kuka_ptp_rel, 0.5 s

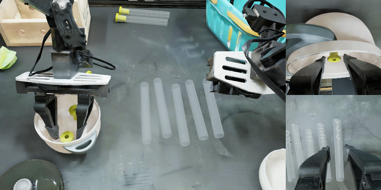R joints 11 -3 46 -43 48 135, 45 -161 57, 47 22 -85, 0 -97 -24, 25. L joints 12 14 29 -35 58 -56, -49 129 34, -50 1 -86, -3 -100 1, 31. Camera -266 1 426, 62 -2 -78, 0 -100 2

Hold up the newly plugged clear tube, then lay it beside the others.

R: PTP_REL {A1 -0.17, A2 -0.07, A3 0.05, A4 0.23, A5 -0.12, A6 -0.46}
R: GRIP(23.8)
L: GRIP(30.4)
